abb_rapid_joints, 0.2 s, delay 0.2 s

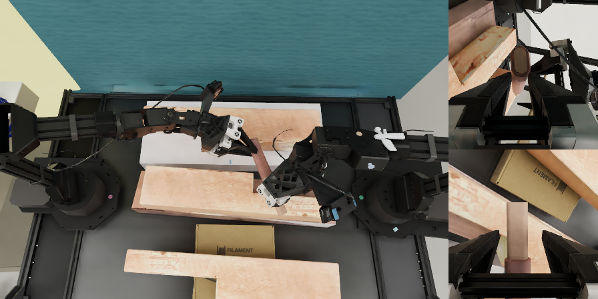R joints 1 -7 10 21 77 -129, -44 -91 239, -33 21 -92, -47 81 36, 48. L joints 18 -4 26 -80 27 1, 65 -26 265, -20 -90 -38, -5 -38 92, 18. Camera -182 29 915, 35 1 -94, 2 -100 0
T_ROB_R: MoveAbsJ [1.5,-7.2,10.0,20.8,77.4,-128.8], vmax, fine, tool0;
T_ROB_R: g_MoveTo 47.8;
T_ROB_L: MoveAbsJ [17.6,-4.3,25.7,-80.2,26.9,0.6], vmax, fine, tool0;
T_ROB_L: g_MoveTo 17.8;

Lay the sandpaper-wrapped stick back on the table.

T_ROB_R: MoveAbsJ [1.2,-6.8,11.2,21.0,76.5,-129.6], vmax, fine, tool0;
T_ROB_R: g_MoveTo 47.6;
T_ROB_L: g_MoveTo 0.0;
